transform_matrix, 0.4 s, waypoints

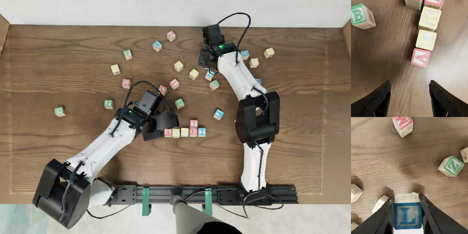R 527 -131 91, 44 -2 -90, -16 -99 -6, 30. L 244 71 84, 15 -29 -95, -97 -23 -8, 49. Camera 29 18 909, 30 -1 -95, 1 -100 1
right matrix: 0.883 -0.158 0.443 0.527 -0.167 -0.986 -0.019 -0.131 0.440 -0.057 -0.896 0.091; gripper: 0.030
left matrix: 0.198 -0.969 0.149 0.244 -0.929 -0.234 -0.288 0.071 0.314 -0.081 -0.946 0.084; gripper: 0.049

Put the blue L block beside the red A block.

right matrix: 0.862 -0.125 0.492 0.491 -0.155 -0.988 0.021 -0.099 0.483 -0.094 -0.870 0.120; gripper: 0.018
left matrix: 0.443 -0.867 0.228 0.258 -0.841 -0.490 -0.231 0.142 0.312 -0.089 -0.946 0.090; gripper: 0.050
